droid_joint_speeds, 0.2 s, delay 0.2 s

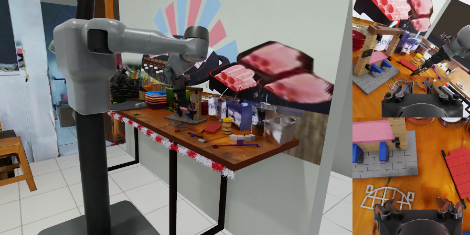R joints 22 46 -73 107 138 -25 59, 500 -98 62, 34 10 -93, 22 -97 -2, 87. L joints -37 2 99 -115 -87 3 35, 379 171 199, 42 -86 -29, -70 -51 50, 26. Camera -308 -1114 399, 57 78 -25, 81 -58 1

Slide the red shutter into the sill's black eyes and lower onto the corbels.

[0.07, -0.55, -0.16, -0.06, -1.00, -0.32, -1.02, 0.00, 0.00, 0.00, 0.00, 0.00, 0.00, 0.00, 0.00, 0.70]
